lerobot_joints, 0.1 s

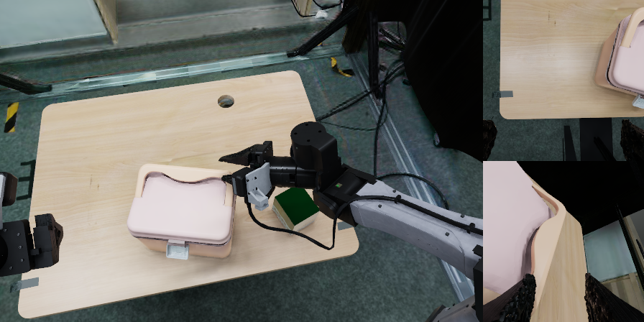R joints 31 99 64 15 -34 -65, 380 26 218, 38 87 -30, 65 -2 76, 39. L joints 11 76 99 -85 7 11, 271 345 319, 47 -2 -88, -3 -100 0, 94. Camera 72 57 810, 47 -9 -88, -19 -98 0
{"right_j1.pos": 30.8, "right_j2.pos": 99.0, "right_j3.pos": 63.8, "right_j4.pos": 14.6, "right_j5.pos": -34.4, "right_j6.pos": -64.7, "right_grip.pos": 42, "left_j1.pos": 11.2, "left_j2.pos": 76.0, "left_j3.pos": 98.8, "left_j4.pos": -84.8, "left_j5.pos": 6.8, "left_j6.pos": 10.9, "left_grip.pos": 100}

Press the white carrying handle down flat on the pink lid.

{"right_j1.pos": 30.7, "right_j2.pos": 102.6, "right_j3.pos": 59.9, "right_j4.pos": 24.3, "right_j5.pos": -36.6, "right_j6.pos": -62.6, "right_grip.pos": 43, "left_j1.pos": 11.2, "left_j2.pos": 76.0, "left_j3.pos": 98.8, "left_j4.pos": -84.8, "left_j5.pos": 6.8, "left_j6.pos": 10.9, "left_grip.pos": 100}
